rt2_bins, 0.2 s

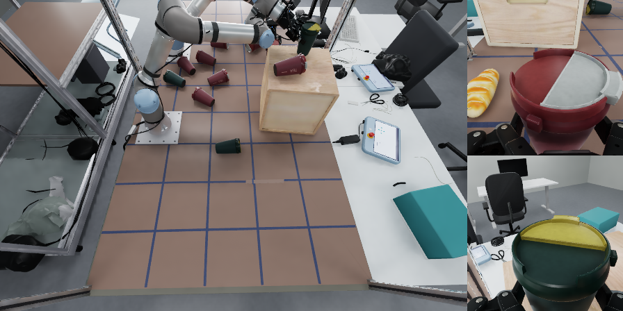R 816 -143 417, 79 -44 -41, -49 -87 0, 79. L 749 280 87, 1 -90 -43, -100 -1 -1, 79. Camera 422 -1121 993, 2 48 -87, 100 -2 1

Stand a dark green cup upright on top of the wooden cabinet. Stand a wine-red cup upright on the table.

0 128 128 127 128 128 127 0 128 128 128 128 128 127 0
